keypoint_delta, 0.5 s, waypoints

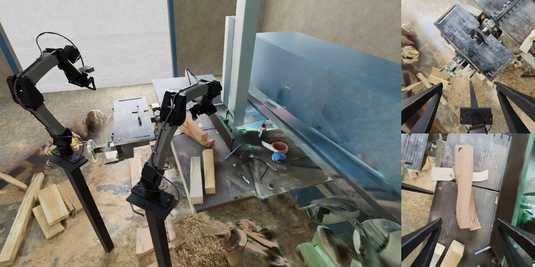R 2 652 1079, -20 89 41, 87 -4 50, 90. L -642 516 1180, 22 88 42, 89 -1 -45, 90. Camera 832, 0 58 81, 100 0 0

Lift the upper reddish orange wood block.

R495502502490494493487504498
